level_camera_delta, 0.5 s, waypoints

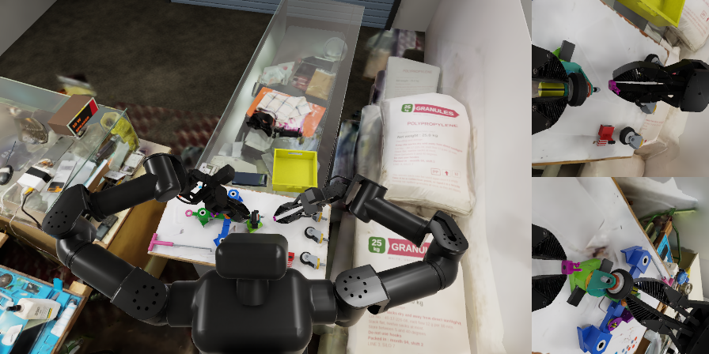R 76 1027 498, -81 57 -14, -33 -24 91, 16. L -45 990 485, 71 70 -12, 6 -23 -97, 15. Camera 1091, 2 84 55, 100 -3 0

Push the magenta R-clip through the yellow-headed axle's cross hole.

R490508485462521501484 L499500500500500500485
